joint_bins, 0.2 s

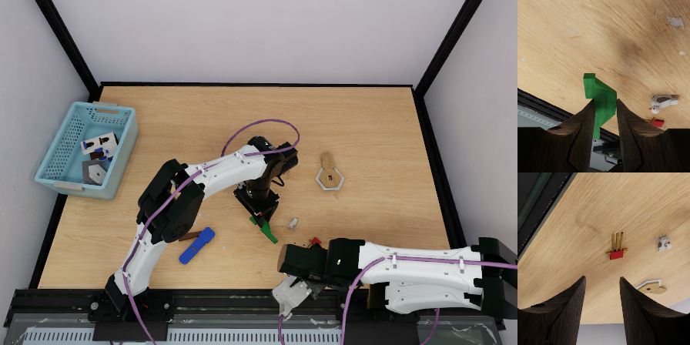R joints 78 64 38 -54 11 -55, 96 -151 86, 23 13 -97, 71 65 26, 35. L joints -50 126 101 -74 2 -91, 219 -17 57, -12 11 -99, 65 -75 -16, 21. Camera -152 0 963, 50 -1 -87, 0 -100 1

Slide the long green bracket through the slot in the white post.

147 139 133 143 154 151 101 132 131 129 122 134 142 0
